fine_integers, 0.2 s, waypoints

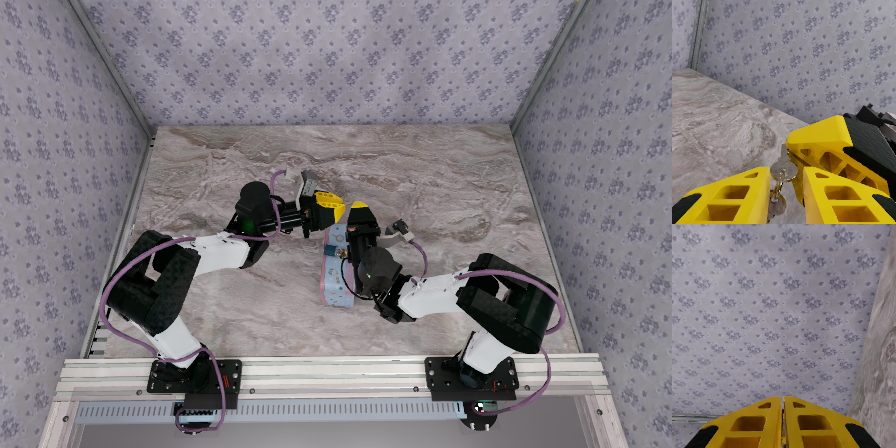R 310 -56 224, 99 9 7, 7 0 -100, 1. L 312 -14 226, 22 -98 -1, -90 -21 38, 17. Camera -160 -1 958, 50 -1 -86, -1 -100 0
30997,-5576,22426,-12053,10927,-11767,125,31230,-1378,22566,15001,-7857,10824,1716

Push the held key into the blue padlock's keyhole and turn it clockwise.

30985,-5407,22421,-12110,10853,-11721,0,31556,-1851,22349,14805,-8069,10774,1101
